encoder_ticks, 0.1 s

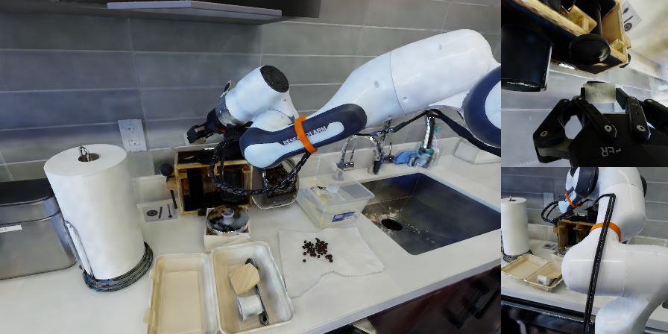R joints 0 52 17 -67 -37 171 24, 913 208 279, 79 19 -59, -23 97 0, 59. Camera 246 501 550, 71 -53 -46, -58 -81 3
2046,2635,2238,1288,1626,3989,2321,59

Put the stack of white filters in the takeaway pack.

2035,2594,2249,1237,1633,3962,2322,19
